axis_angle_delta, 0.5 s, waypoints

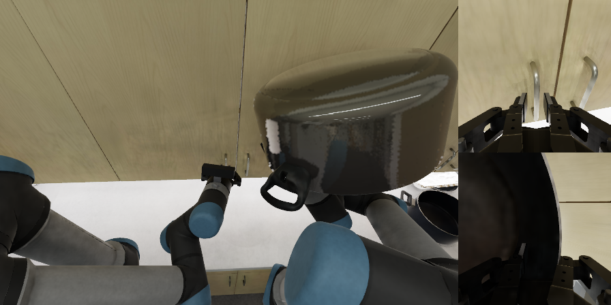R 324 -96 725, 52 57 64, 41 48 -77, 17. L 421 12 442, 88 -17 -44, -18 -98 1, 22. Camera -61 19 1074, 67 -3 -75, -2 -100 2

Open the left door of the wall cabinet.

right position: 0.0 0.0 0.0; gripper: 0.0
left position: 1.0 -0.3 -0.4; rotation: 0.55 0.24 0.80 0.1
